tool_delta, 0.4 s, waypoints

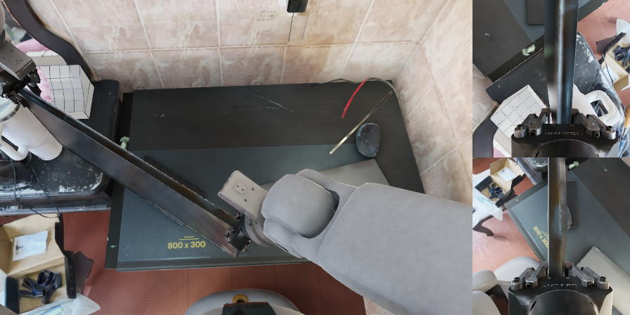R -9 670 152, -30 94 17, 54 2 84, 26. L -482 671 451, -18 98 10, -53 -1 -85, 29. Camera 992, 0 91 41, 100 0 0

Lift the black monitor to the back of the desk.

R503500497499501500474 L499500497500500500471
